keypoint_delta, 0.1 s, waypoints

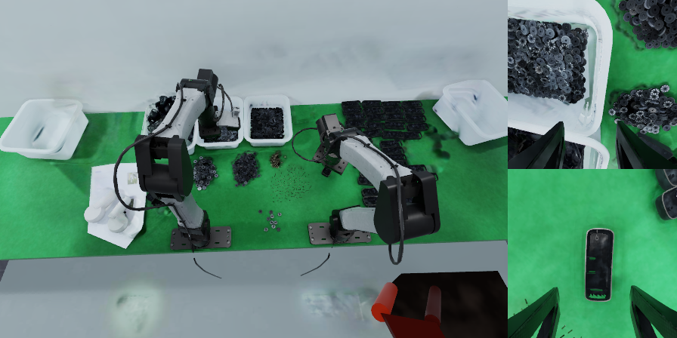R 251 774 425, 18 95 26, 84 -1 -54, 61. L -158 701 512, -1 98 18, 12 18 -98, 45. Camera 838, -2 89 46, 100 2 0

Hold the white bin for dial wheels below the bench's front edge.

R503501501507499500497499501 L506535508492498499500502491
